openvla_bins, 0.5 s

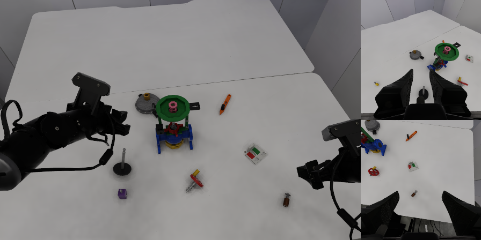R 319 101 567, -15 15 98, 96 -22 18, 99. L -155 -17 601, 29 -19 94, 91 35 -21, 36. Camera 688, 0 -60 -80

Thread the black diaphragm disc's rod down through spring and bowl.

128 128 128 128 128 128 255 119 173 152 80 122 138 93
